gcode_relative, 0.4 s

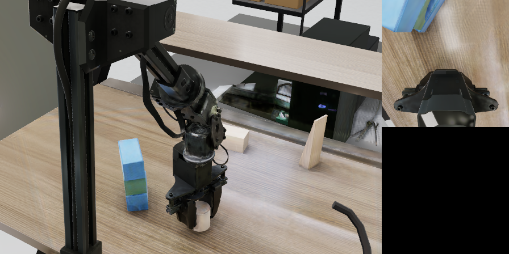R 253 28 24, 0 0 -100, 96 -30 0, 28. Camera -229 -254 502, 73 44 -52, 52 -85 0

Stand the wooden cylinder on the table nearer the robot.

G91 G1 X1.1 Y-2.0 Z-3.2 A0.0 B0.0 C0.0 S17.4
